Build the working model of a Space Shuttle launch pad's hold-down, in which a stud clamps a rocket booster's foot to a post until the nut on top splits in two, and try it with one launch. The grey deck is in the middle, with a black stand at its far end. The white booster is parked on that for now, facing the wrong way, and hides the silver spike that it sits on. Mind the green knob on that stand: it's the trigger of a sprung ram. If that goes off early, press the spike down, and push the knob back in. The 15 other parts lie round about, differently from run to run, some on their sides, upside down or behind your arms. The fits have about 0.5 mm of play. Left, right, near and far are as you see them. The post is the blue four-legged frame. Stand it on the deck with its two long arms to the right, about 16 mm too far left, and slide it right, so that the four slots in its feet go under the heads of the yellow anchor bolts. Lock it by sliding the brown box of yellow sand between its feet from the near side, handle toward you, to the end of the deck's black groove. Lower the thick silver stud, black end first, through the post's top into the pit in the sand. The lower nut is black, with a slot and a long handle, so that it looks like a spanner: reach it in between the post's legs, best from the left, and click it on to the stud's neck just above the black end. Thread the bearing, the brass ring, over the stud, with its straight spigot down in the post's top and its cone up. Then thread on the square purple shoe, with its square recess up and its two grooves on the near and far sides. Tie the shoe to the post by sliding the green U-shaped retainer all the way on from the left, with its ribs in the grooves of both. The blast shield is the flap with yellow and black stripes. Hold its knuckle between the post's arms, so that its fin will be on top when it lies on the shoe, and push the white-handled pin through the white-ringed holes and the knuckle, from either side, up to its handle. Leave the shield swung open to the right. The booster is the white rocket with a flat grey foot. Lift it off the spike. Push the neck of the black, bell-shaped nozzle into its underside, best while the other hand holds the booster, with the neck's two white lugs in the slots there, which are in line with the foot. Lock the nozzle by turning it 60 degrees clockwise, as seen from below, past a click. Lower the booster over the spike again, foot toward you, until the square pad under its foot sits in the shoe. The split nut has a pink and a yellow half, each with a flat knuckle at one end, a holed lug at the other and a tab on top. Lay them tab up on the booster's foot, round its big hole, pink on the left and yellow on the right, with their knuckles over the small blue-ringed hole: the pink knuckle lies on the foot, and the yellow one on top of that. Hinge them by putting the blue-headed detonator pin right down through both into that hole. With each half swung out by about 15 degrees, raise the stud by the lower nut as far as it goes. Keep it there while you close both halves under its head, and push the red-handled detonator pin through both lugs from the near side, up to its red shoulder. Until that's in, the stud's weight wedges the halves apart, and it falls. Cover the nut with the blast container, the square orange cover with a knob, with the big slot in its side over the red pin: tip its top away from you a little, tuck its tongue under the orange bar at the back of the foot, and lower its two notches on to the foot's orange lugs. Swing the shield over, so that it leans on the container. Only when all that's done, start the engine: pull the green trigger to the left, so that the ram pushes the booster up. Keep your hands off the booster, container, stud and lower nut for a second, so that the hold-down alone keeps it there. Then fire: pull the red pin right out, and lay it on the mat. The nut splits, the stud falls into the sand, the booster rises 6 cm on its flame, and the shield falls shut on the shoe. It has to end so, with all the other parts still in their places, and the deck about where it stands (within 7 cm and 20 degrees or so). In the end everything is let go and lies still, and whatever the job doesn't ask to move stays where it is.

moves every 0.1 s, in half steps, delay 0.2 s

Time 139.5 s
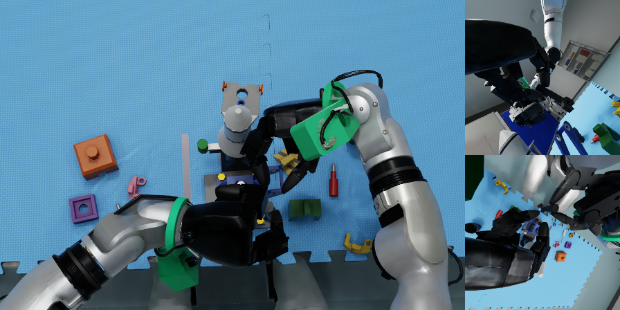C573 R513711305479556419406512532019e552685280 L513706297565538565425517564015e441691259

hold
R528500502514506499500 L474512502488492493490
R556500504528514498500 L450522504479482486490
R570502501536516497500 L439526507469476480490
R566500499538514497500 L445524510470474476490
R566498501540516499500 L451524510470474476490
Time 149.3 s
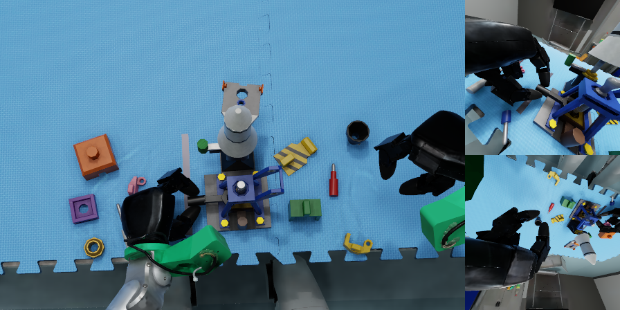C573 R554711307467593484423483561019e584682255 L484751309546581537510536407015e452713239

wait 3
L502500500
L504500500
L504500500
L504500500498498500490
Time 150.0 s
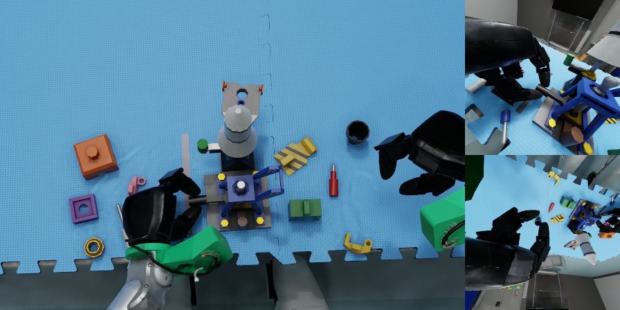C573 R554711307467593484423483561019e584682255 L484750309546581537510537407015e452713239

L504500500
L506500500
L506500500
L506500500
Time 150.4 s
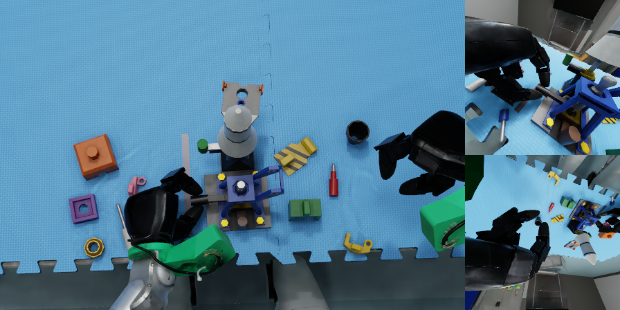C573 R554711307467593484423483561019e584682255 L485750309546581537511536407015e453713239

L506500500498500500490
L506500500
L504500498
hold
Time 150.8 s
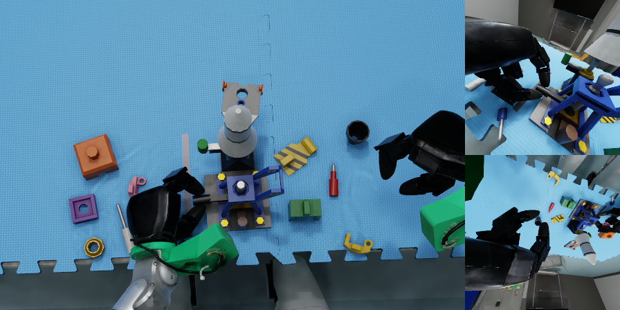C573 R554711307467593484423483561019e584682255 L486750309546581536511535407015e453714240

hold
hold
hold
L506502500
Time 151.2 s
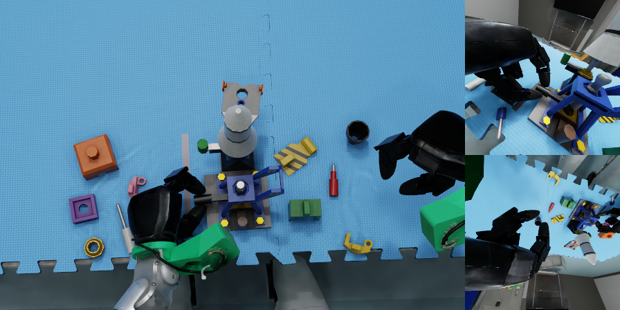C573 R554711307467593484423483561020e584682255 L486750309546581536511535407015e453714240

L510502501498502498490
L512502503
L510502503498504498490
L508502501
hold
